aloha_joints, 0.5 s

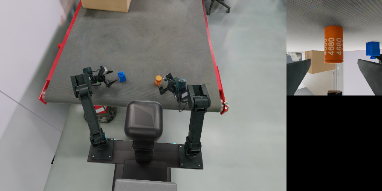R joints 8 120 53 42 -29 -14, 476 -94 81, 68 60 -41, -66 75 0, 87. L joints 19 140 90 -10 73 61, 508 282 75, 49 -84 -25, 86 51 -1, 87. Camera -191 6 1049, 49 3 -87, 8 -100 1
[0.330, 2.443, 1.570, -0.180, 1.273, 1.064, 1.00, 0.135, 2.098, 0.920, 0.740, -0.508, -0.252, 1.00]

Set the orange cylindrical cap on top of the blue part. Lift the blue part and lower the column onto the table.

[0.326, 2.454, 1.568, -0.181, 1.285, 1.061, 1.00, 0.135, 2.110, 0.926, 0.738, -0.511, -0.251, 1.00]
